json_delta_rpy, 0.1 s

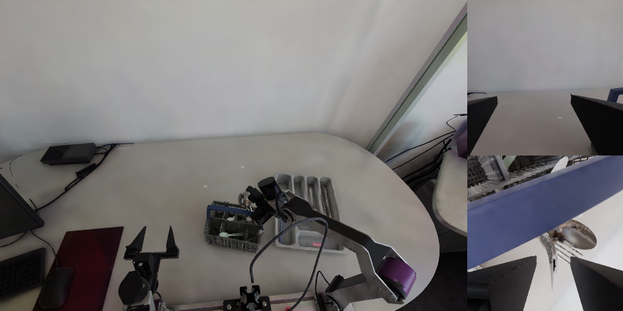R 340 -64 182, 58 34 -74, 39 68 62, 39. L 236 284 224, 100 -6 3, -6 -100 -2, 87. Camera -56 38 906, 66 -4 -75, -8 -100 -2

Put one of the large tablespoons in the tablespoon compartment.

{"right": {"position": {"x": 0.4, "y": 0.4, "z": 0.6}, "grip": 0.00}}
